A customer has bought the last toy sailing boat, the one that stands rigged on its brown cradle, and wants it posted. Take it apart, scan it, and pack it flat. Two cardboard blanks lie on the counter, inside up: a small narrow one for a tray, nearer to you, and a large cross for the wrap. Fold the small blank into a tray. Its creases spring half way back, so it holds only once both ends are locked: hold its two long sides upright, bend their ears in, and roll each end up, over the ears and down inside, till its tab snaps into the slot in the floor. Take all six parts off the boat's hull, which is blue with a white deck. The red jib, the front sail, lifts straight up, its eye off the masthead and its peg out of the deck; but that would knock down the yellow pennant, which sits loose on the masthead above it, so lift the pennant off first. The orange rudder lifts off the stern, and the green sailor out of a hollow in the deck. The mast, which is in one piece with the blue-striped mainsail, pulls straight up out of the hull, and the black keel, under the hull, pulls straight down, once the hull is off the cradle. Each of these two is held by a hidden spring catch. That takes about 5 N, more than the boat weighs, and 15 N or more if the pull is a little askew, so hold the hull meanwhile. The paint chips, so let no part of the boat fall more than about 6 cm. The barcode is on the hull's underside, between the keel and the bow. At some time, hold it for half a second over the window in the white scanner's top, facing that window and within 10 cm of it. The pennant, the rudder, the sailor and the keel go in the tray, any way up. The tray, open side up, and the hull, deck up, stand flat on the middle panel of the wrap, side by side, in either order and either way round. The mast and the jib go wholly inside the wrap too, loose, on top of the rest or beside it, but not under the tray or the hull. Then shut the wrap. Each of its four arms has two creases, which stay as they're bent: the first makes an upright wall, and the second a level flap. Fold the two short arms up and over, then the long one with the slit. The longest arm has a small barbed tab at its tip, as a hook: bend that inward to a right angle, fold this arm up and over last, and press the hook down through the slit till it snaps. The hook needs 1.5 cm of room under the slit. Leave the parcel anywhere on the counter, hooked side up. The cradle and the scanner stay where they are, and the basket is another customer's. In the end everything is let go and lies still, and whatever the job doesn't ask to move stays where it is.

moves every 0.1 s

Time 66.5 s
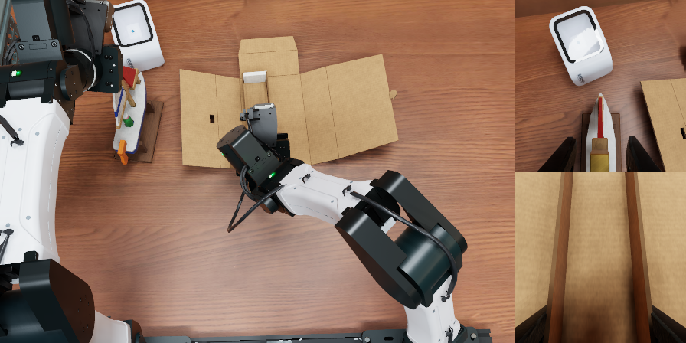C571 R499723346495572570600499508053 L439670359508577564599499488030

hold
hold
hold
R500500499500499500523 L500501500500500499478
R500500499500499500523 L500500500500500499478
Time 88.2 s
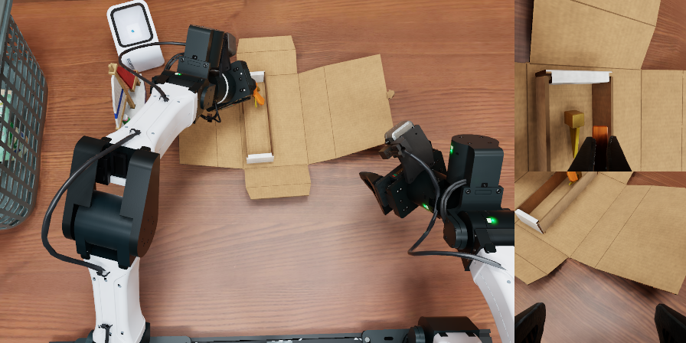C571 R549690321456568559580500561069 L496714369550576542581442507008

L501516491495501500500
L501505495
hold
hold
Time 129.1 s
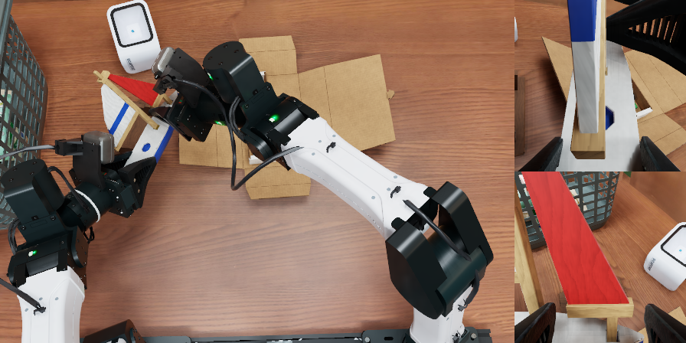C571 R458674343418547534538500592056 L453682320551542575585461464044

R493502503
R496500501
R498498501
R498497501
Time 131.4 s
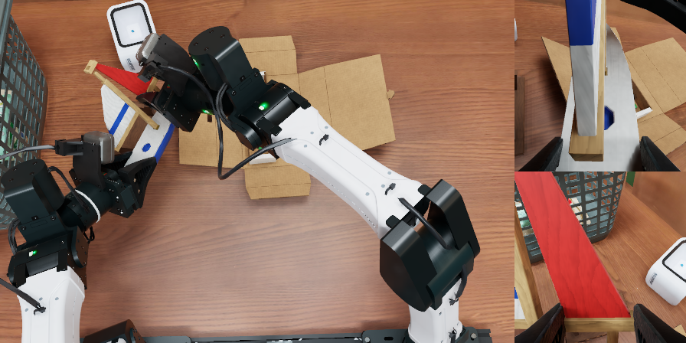C571 R454667344417546533537501593042 L453682320551542575585461464044

R498493503
R500498502
R500498503
R500498503
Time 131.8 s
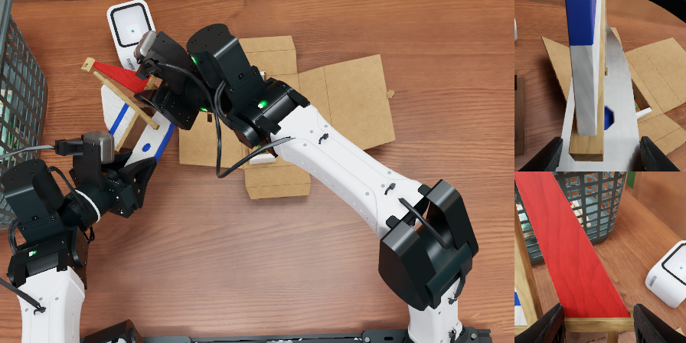C571 R454666344417546533537501593042 L453682320551542575585461464044

R500498503
R501499502
hold
hold
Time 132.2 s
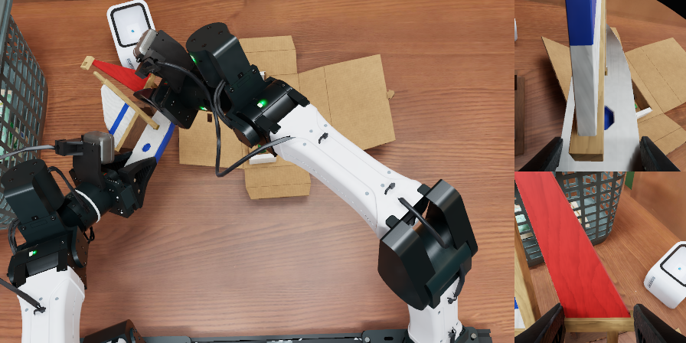C571 R454666345418546533538500593042 L453682320551542575585461464044

hold
hold
hold
R517490495499501500500
R533481490
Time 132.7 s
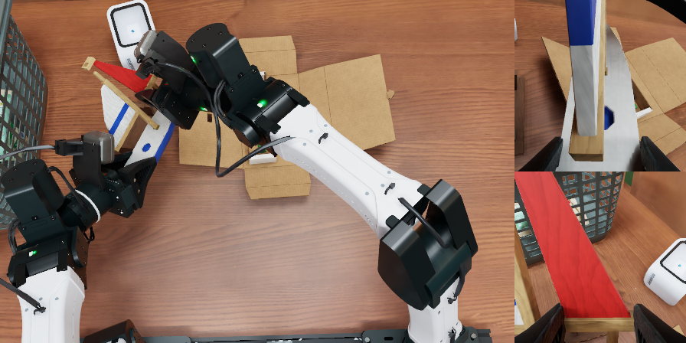C571 R455667344419548533538501592042 L453682320551542575585461464044

R543487489493509497500
R548490492488517496500
R547507499481527493500
R546526503475534489500
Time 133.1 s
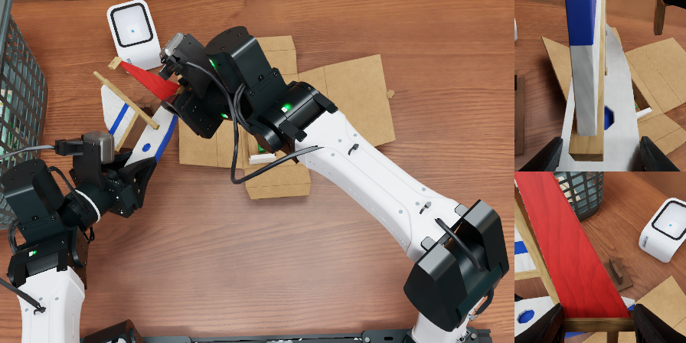C571 R467668340429561536553512584042 L453682320551542575585461464044

R546537508472539487500
R545534512474541487500
R541531516476542488500
R541536516475543487500
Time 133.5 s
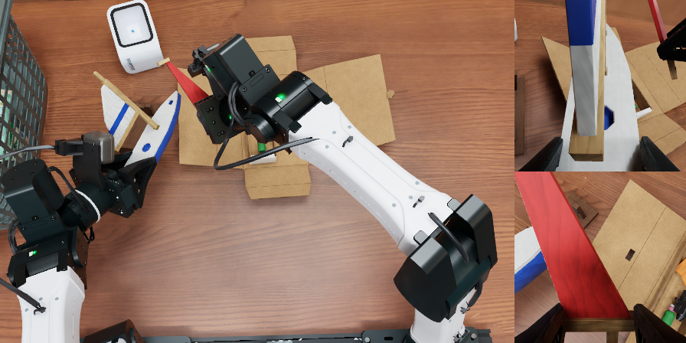C571 R481681339459585533583520552042 L453682320551542575585461464044

R542539517474543487500
R542538517475544487500
R540537516476543488500
R538537514477541488500
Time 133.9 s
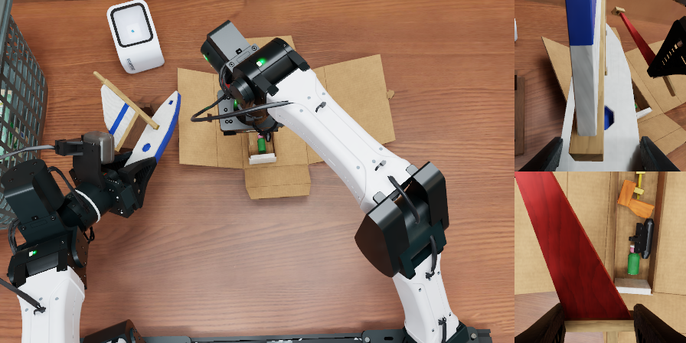C571 R494695341489598514599510508042 L453682320551542575585461464044

R530536514482534490500
R522535514487528492500
R512531513493518496500
R505529511498511498500
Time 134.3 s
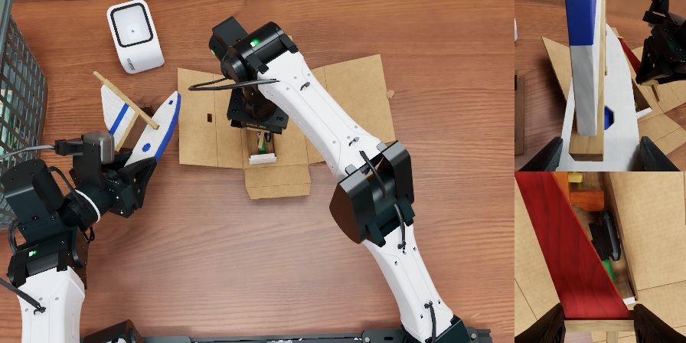C571 R499706344500600501598501481042 L453682320551542575585461464044

R503526509499506499500
R503528508499503499500
R506529503497502498500
R509527500496502497500
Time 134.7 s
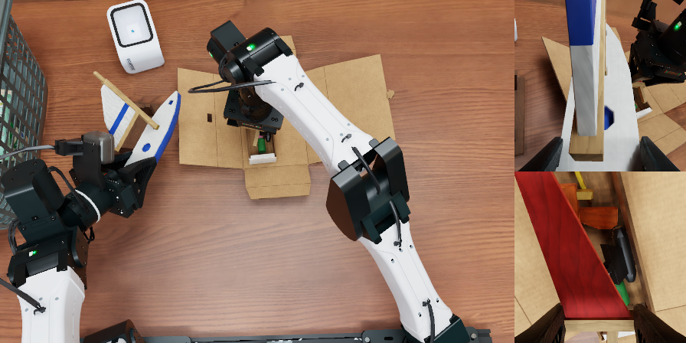C571 R497712347498600503598502479042 L453682320551542575585461464044

R510519499497502497500
R509513500498502498500
R509511499498501498500
R510509499497501498500
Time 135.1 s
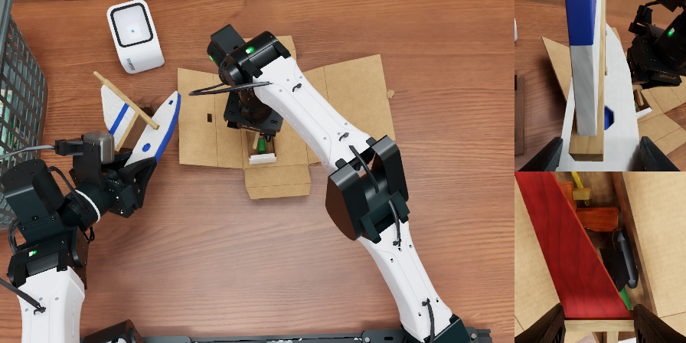C571 R497714347499600503598502478042 L453682320551542575585461464044

R510508499497501498500
R509508499498501498500
R508508499498501498500
R506505499
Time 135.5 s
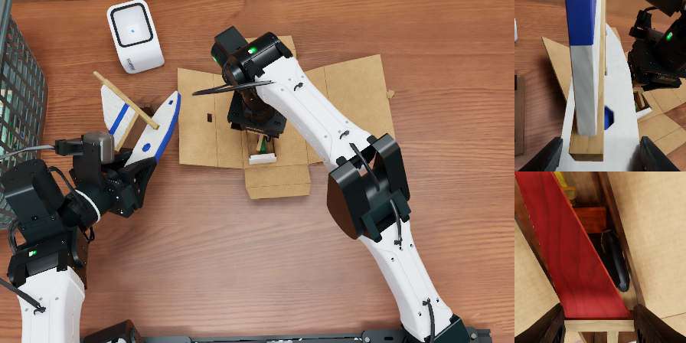C571 R499715347500600501597500477042 L453682320551542575585461464044

R502501501
hold
hold
hold
R500501500500500499514
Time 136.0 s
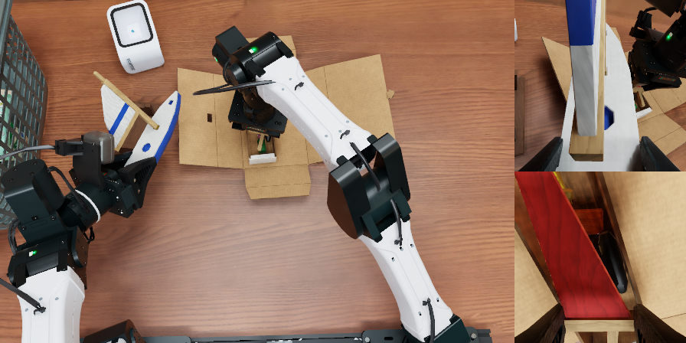C571 R499716347500600500597500477044 L453682320551542575585461464044

R500501500500500500511
R500500500500500500505
hold
hold
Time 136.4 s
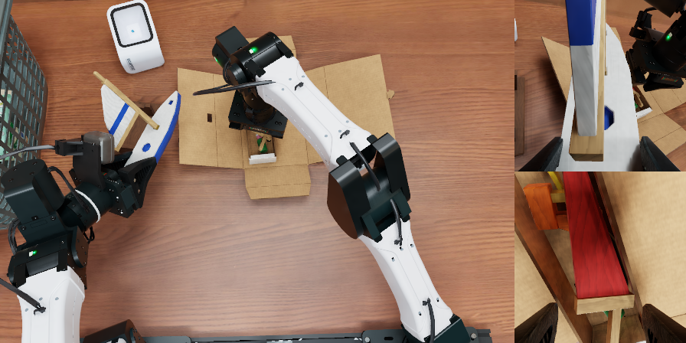C571 R499716347500600501597500477053 L453682320551542575585461464044

hold
R498487502
R497475504
R496455499504497502500
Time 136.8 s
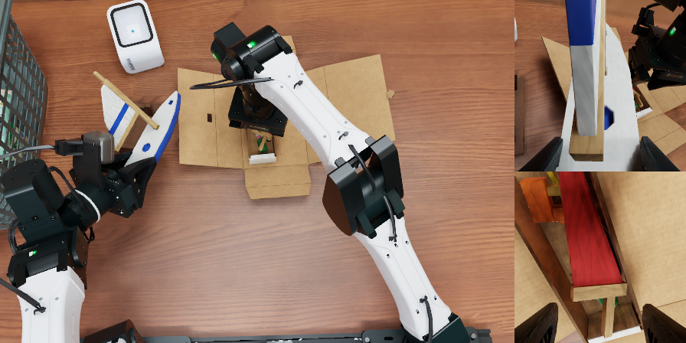C571 R500712346502600498597497477053 L453682320551542575585461464044

R496442493509494505500
R489438484519482510494
R480430481529471515494
R473427473535461517491
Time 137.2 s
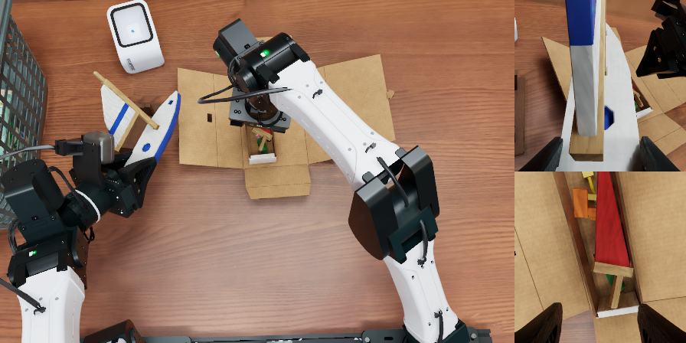C571 R497699345489598519599513493046 L453682320551542575585461464044

R470434467535457514494
R472446466535455512492
R473453467535455511494
R473453465535454511492
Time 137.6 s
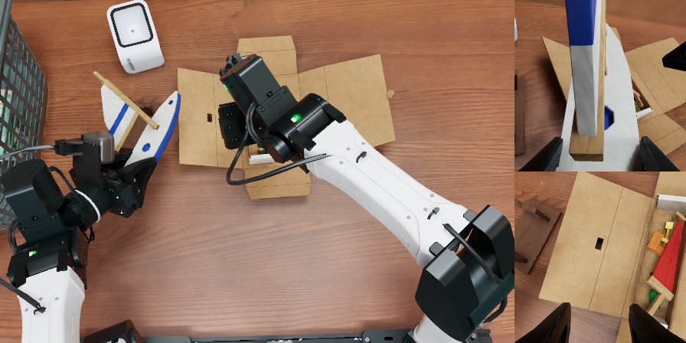C571 R487684339459579546589523540035 L453682320551542575585461464044

R470450463536453511494
R468450462536454511492
R467453461536454511495
R465466467529461509500
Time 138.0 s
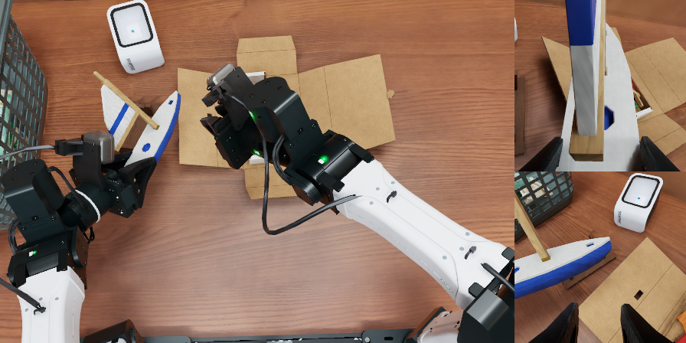C571 R478671333430552549562510578027 L453682320551542575585461464044

R463477473523467506500
R461490483514477504500
R459504492508485501500
R465507496503490500500
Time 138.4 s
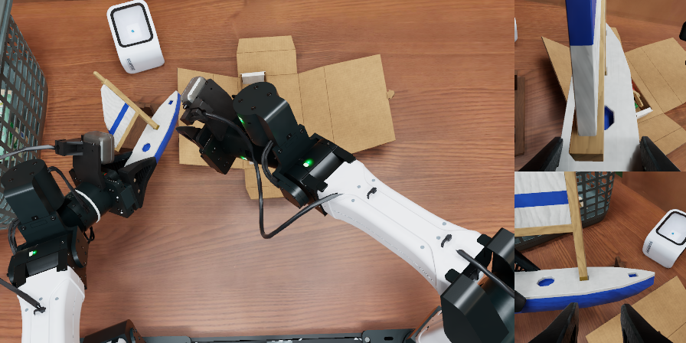C571 R469671331420545541546501589027 L453682320551542575585461464044

R471494498504493502500
R480479498505495505500
R485476496505495505500
R489479495504496504500
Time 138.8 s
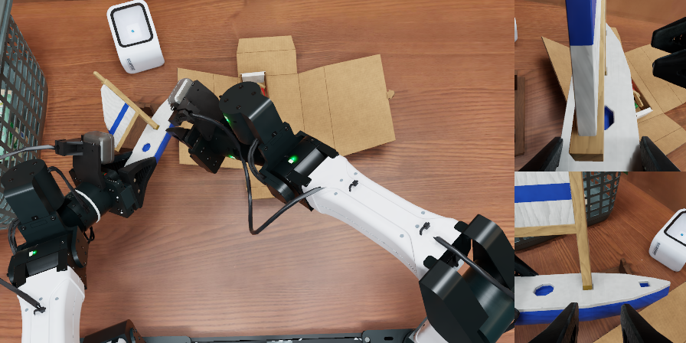C571 R465674332420545539544501590027 L453682320551542575585461464044

R490481494504496504500
R490481494504496504500
R490481494503496504500
R492484495503496503500
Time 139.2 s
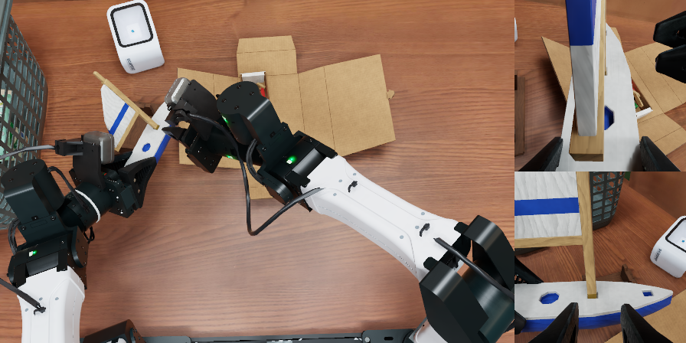C571 R463672331418543539543500590027 L453682320551542575585461464044

R495488496502497502500
R497494497
R498495498
R499496499
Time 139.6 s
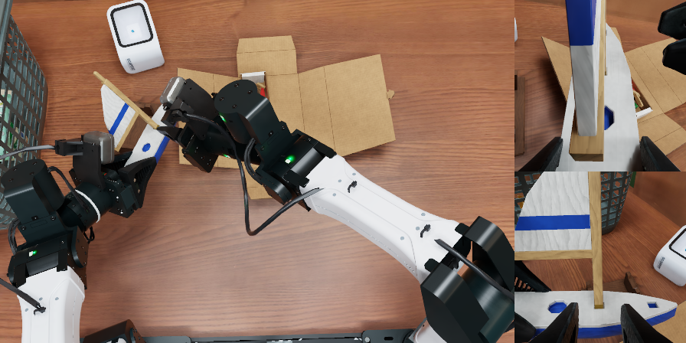C571 R462670330417542537541499591027 L453682320551542575585461464044

R501498499
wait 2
R496502501
R492504503500499499500
R488506505
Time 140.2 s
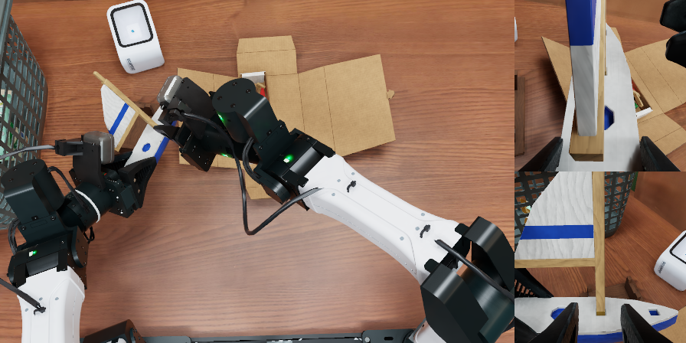C571 R461669330416541537540499592027 L453682320551542575585461464044

R486512507
R485518507499499497500
R485518508499499497500
R486516508499499497500
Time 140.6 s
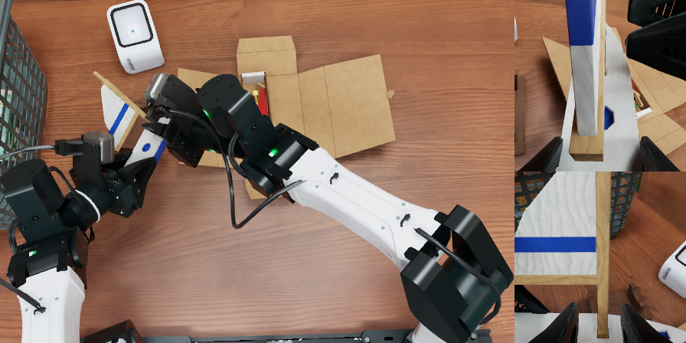C571 R456670332416541536538498592027 L453682320551542575585461464044

R486516508499499497500
R491514505
R495513503
R498510502
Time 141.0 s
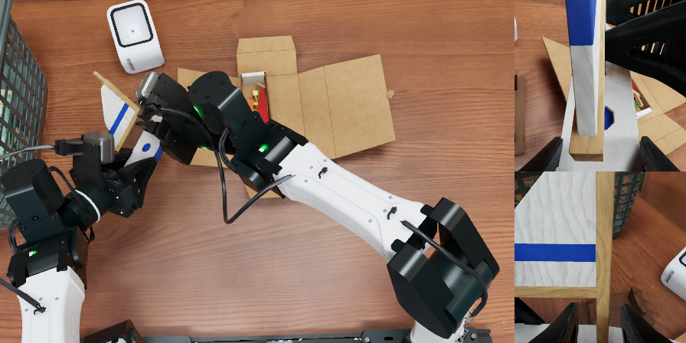C571 R453672333416542535537498593027 L453682320551542575585461464044

R499509502
R499510502
R499511502
R499510502
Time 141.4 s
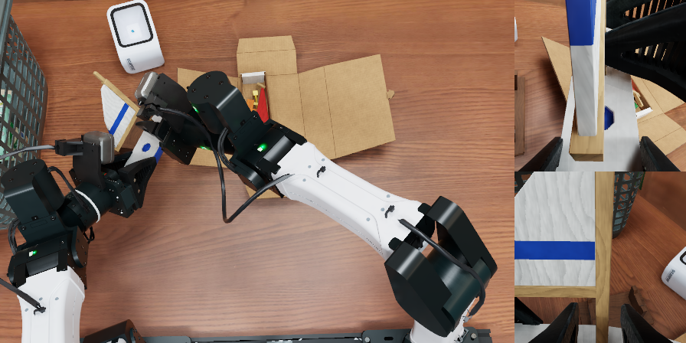C571 R453673334416543534537498593027 L453682320551542575585461464044

R500506501
hold
hold
hold
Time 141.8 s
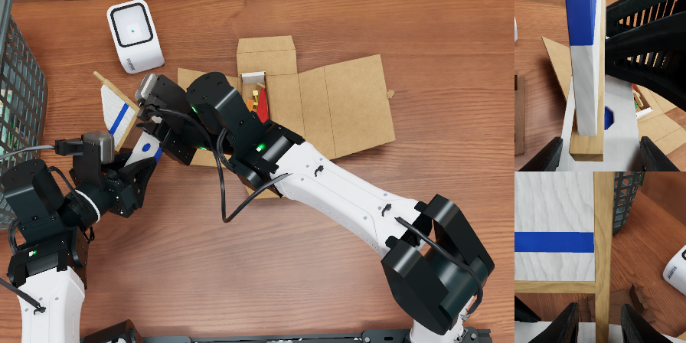C571 R453674334417543534537498593027 L453682320551542575585461464044

R500500501500501500473
R500500501500501500473
R500500500500501500493
R500500499500500500494
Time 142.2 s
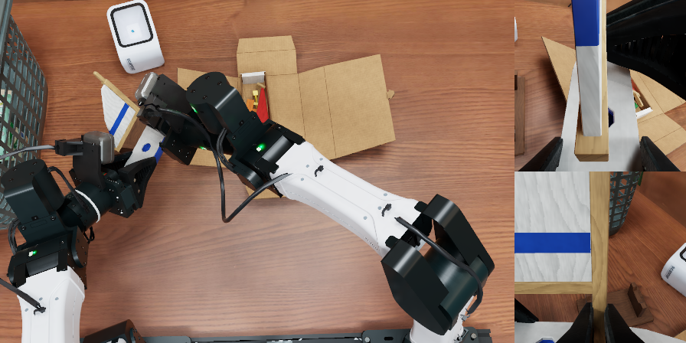C571 R453674334417544535538498592007 L453683320551542575585461464044

R500500499500500500494
R500500499
R498490499501500502494 L502504499498501499490
R496481500503499504494 L504509497496501499490
R495472500505499506494 L505514495494501498490
R493463500506499508494 L506518494492501497490
R493462500506499508494 L505518494492501497490
R492460500506499508494 L504518494493501497490
R492460500506498508494 L505517494493501497490
R493462500506498508494 L505518494493501497490
R499477500503499505494 L505515494494501498490
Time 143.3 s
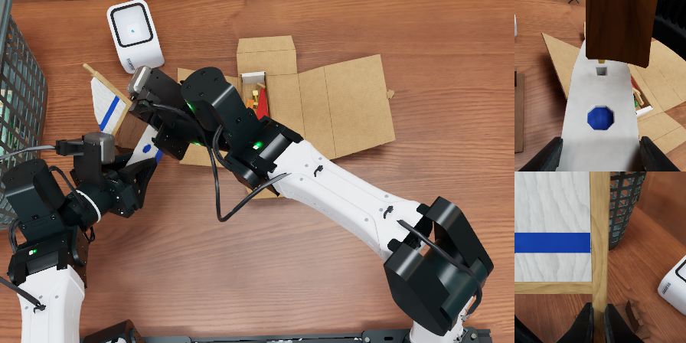C571 R451668335415539536538495593007 L453684320551543574585460465044

R501483499502499503494 L505514494494501498490
R500483499502499504494 L504513495495501498490
R500482498502499504494 L504511496496501499490
R499482497502498504494 L503508497497501499490
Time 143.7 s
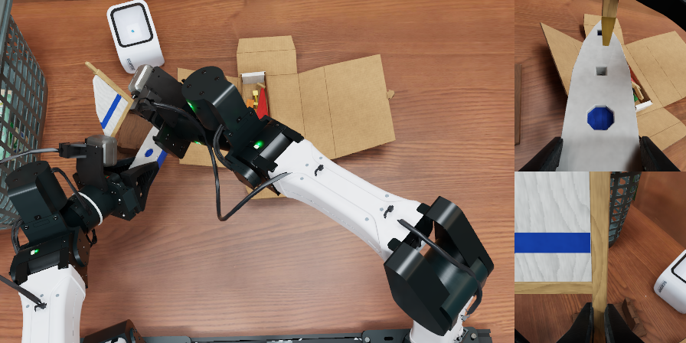C571 R451669336416539538539495592007 L453686319552545573584458466044

R498483495501497504494 L503504498
R498484495501497504494 L502503498
R498484495501497504494 L502502498
R498484495501498504494 L501502499
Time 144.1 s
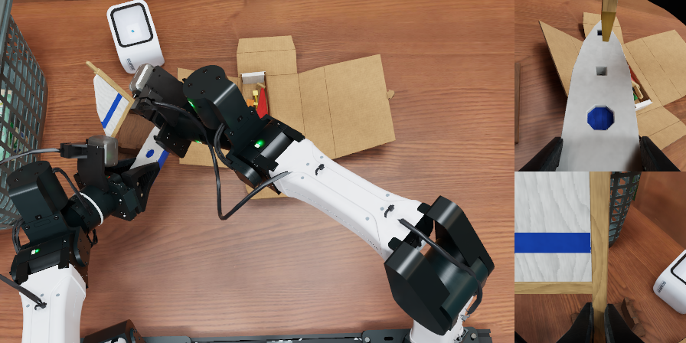C571 R451669336416539538539494592007 L453686319552545573584457466044

R498485495501498503494 L501502499
R498485495501498503494 L501502499
R498485495501498503494 L501502499
R498486495501498503494 L501502499
R498486495501499503494 L500502499
R498486495501499503494
R498487496501499503494
